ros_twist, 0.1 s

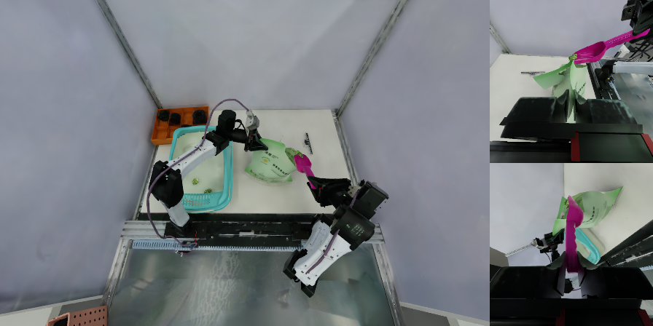R 112 -222 345, 83 18 -52, -52 -7 -85, 20. L 303 -69 283, -12 -98 -14, -99 10 13, 10. Camera -162 -7 970, 49 3 -87, 2 -100 -3

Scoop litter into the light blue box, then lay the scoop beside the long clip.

right_twist: {linear: {x: -0.004, y: 0.000, z: -0.004}, angular: {x: 0.01, y: 0.01, z: -0.02}}
right_gripper: {position: 0.000}
left_twist: {linear: {x: 0.007, y: 0.000, z: -0.002}, angular: {x: -0.02, y: 0.00, z: 0.07}}
left_gripper: {position: 0.000}
